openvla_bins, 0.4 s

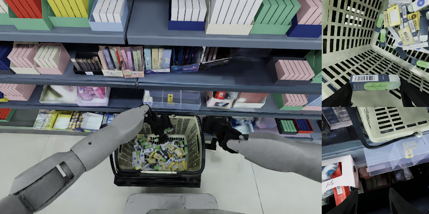R 219 63 742, -13 -25 96, -97 -18 -17, 39. L 36 123 877, 53 44 73, -81 51 28, 60. Base. Camera 1260, 0 -50 -87

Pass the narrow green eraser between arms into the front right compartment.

128 128 128 128 128 128 115 143 106 99 100 160 90 141 128 128 128
